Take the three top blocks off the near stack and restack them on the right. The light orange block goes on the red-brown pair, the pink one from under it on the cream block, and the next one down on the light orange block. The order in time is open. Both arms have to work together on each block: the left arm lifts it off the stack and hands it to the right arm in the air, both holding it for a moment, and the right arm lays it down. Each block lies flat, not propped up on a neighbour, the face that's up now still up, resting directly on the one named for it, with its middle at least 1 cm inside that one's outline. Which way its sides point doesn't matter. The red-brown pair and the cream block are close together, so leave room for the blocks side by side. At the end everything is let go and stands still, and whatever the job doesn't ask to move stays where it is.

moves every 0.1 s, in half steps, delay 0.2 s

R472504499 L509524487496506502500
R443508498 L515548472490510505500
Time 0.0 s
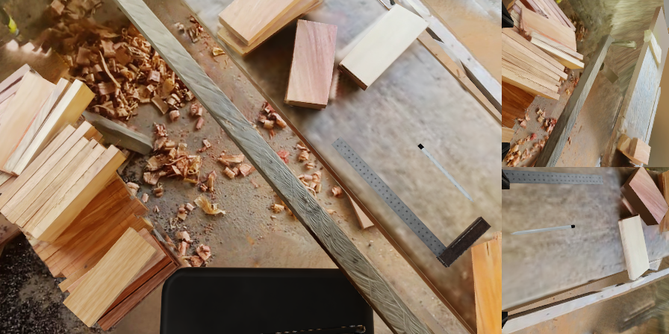C578 R610675283475582552588496548105e635648185 L396677256523559577596501471105e417690163

R428506501500498502500 L524572459484514506500
R430506503e511462507 L527584453481518508500
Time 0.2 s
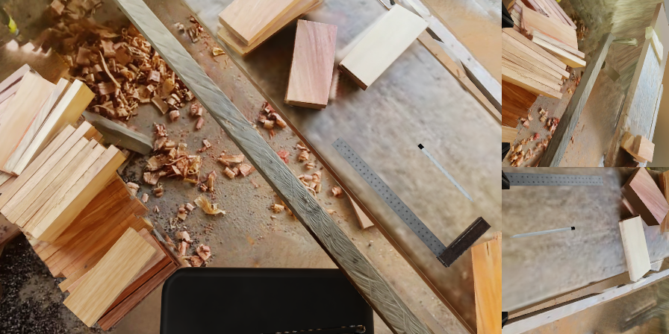C578 R605677282476582551588496547105e636649188 L397682254525562575594502467105e420690160

R432508499498498504500e511440493 L531596445479522508500e548452415
R435520488494498501500 L532602441477524510500e542438413
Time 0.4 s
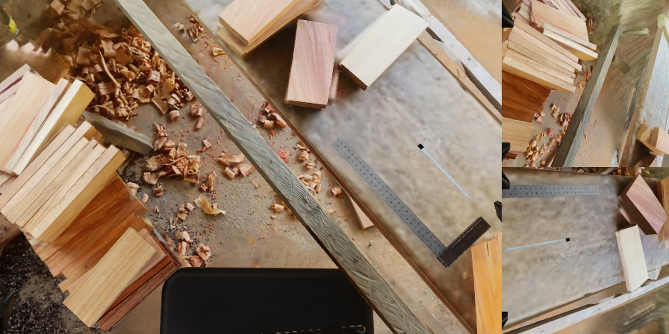C578 R597676284474581553588497547105e637647190 L400690249527567569592503461105e426688153

R433518493 L534604436475522509500
R429516493496498502500 L536604438477522508500
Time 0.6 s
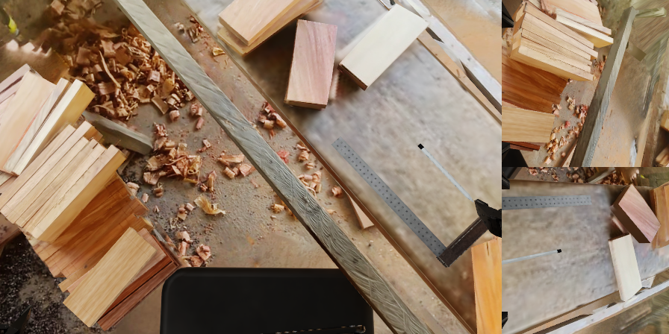C578 R590678283474581552588498547105e638643190 L403700243530574561588504452105e430683145

R433516493 L537606448477522508500
R439516492 L540606456477522508500e484440465
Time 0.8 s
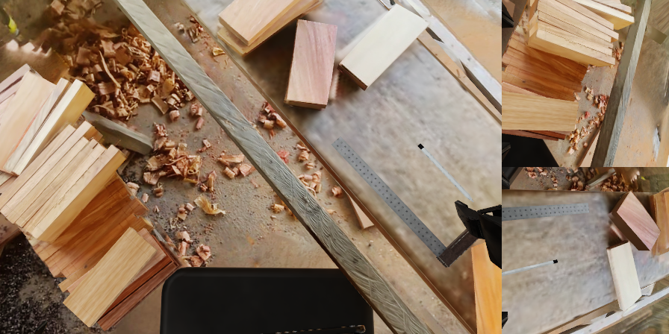C578 R583679283473581552588499548105e639640192 L406710238531579552584504445105e433677139

R465512493 L538594482484518506500e468458483
R487508495 L536584498488512501500
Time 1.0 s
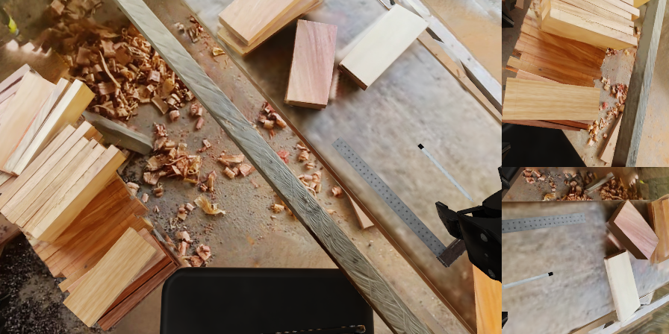C578 R577680283473581552588499547105e639638195 L410721234531584544579503439105e433672136

L529566511494506499500
L524552516
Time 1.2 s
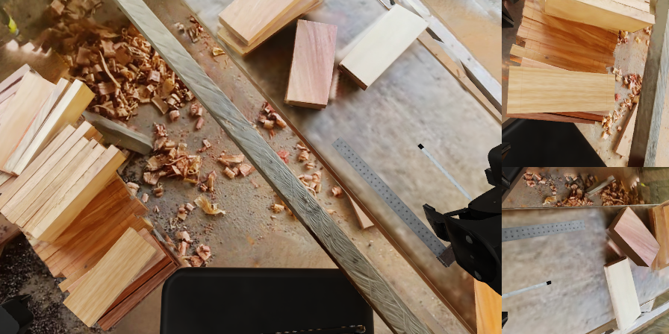C578 R575681282473582551588500548105e640637196 L413730233532586539576501436105e430670135

L513528511
L506508503
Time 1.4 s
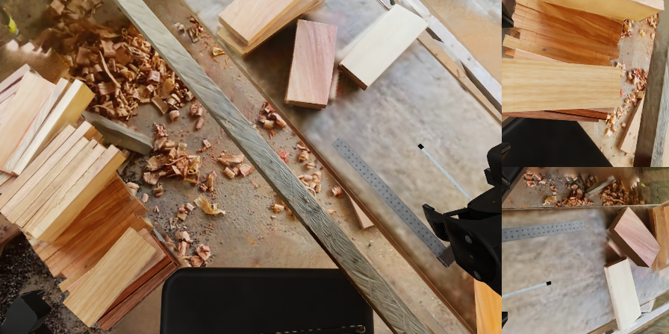C578 R575681282473582551588499548105e640637196 L415735235532587538576501435105e429671136

hold
hold
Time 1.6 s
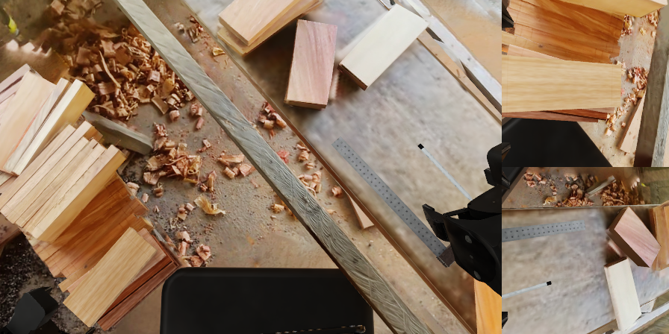C578 R575681282473582550588500548105e640637196 L416736235533586538576500435105e428672137

L507520511
L514540521
L520548522
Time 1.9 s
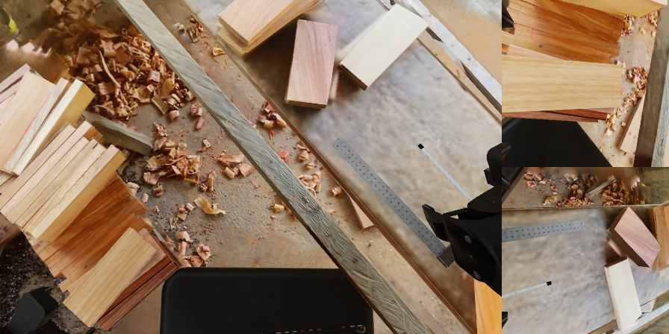C578 R575681282473582550588500548105e640637196 L416737236532587538576501435105e428673138

L520546520500502500500
L518538516
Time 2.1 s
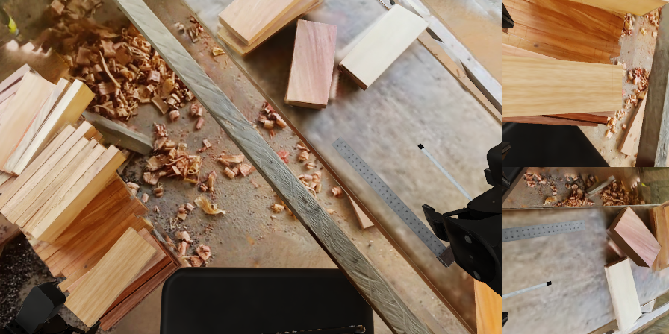C578 R575681282473582550588500548105e640637196 L418742239532587538576501435105e427675139

L515532513
L511524509
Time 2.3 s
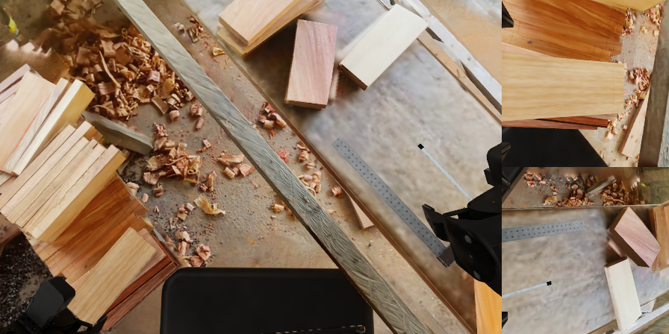C578 R575681282473582550588500548105e640637196 L419746241532587538576501435105e426677141

L509518507
L505510506500502500460
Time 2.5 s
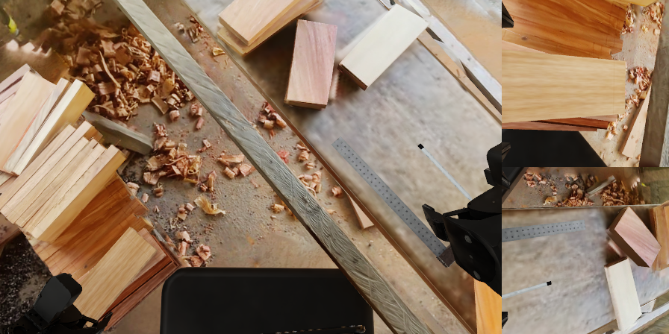C578 R575681282473582550588499548105e640637196 L421749242532587538576501434105e426678142

L502504502500502500460
L500502500500500500460
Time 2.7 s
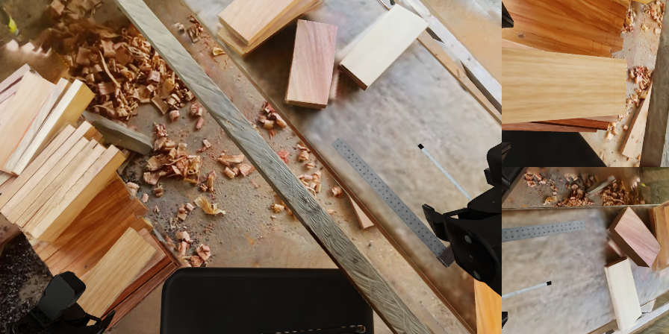C578 R575681282473582550588499548105e640637196 L421750242533587538575500434097e426678143

L500502500500500500460
L500502500498500500460
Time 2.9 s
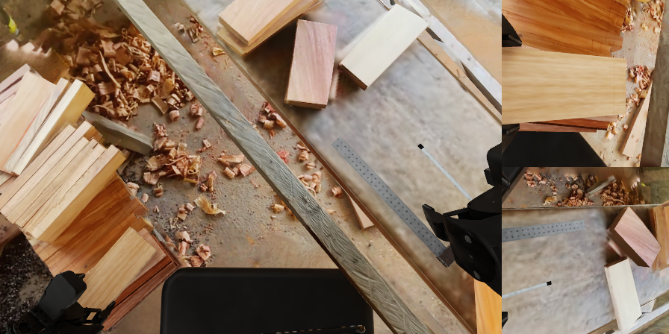C578 R575681282473582550588499548105e640637196 L421750242533587538575501434074e426678143

L500500500498500500460
R469508495500496500500 L500482500500500500460
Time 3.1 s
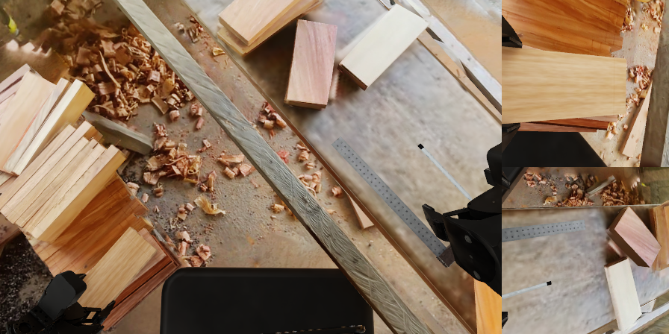C578 R575681282473582550588499548105e640637196 L421750242533587538575500434074e426678143

R439516490500490500500 L500464498
R405528477498474500500 L502436504502506500490
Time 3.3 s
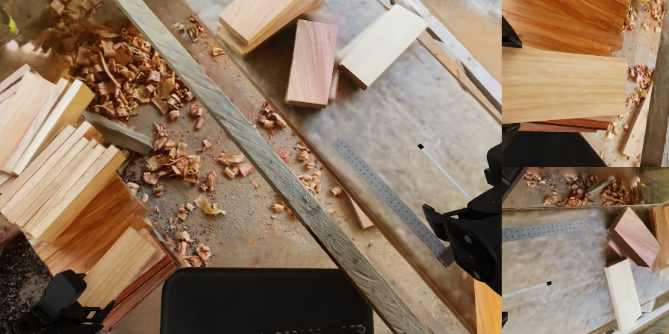C578 R574681283473581551588499548105e640636198 L421749242533587537575500434074e425678143

R389534475498464500500 L505420506502510500490
R377536472496458500500 L527418527502528502490
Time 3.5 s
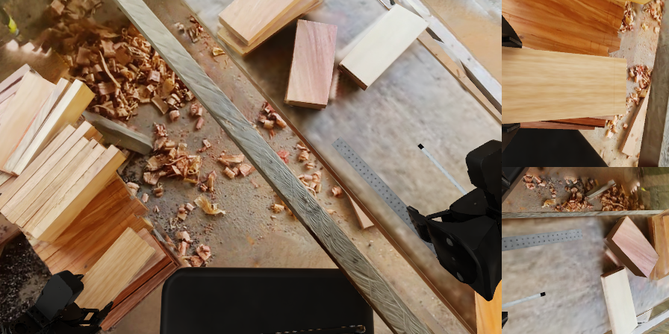C578 R565683281469581549584499555105e641635204 L422744242534587536574499433074e425677142

R372538471496456500500 L549424545502542502490
R370540471498456500500 L573444563502550500490
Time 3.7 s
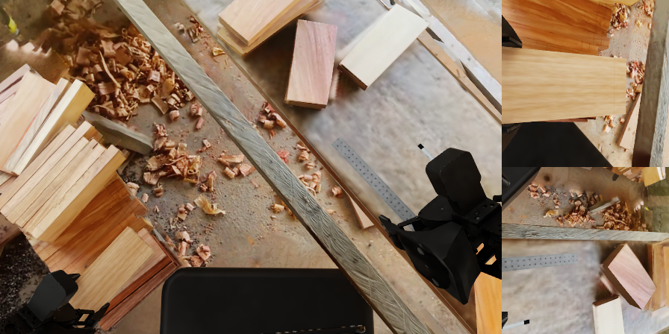C578 R552687279462581544575499566105e641633215 L423736243536587533569499427074e420676144

R372542469498456498500 L585464568502550500490
R373542472496456498500 L589472569502552500490
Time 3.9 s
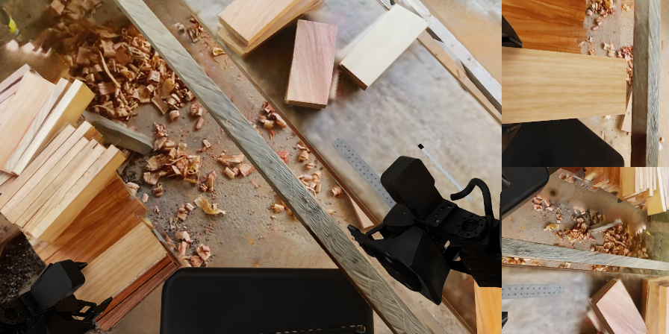C578 R539690277456581538564499577105e638631230 L430730250541587527555500416074e411676152

R375542478496456498500 L589476567500552498490
R391544491498462500500 L585478570500550500490
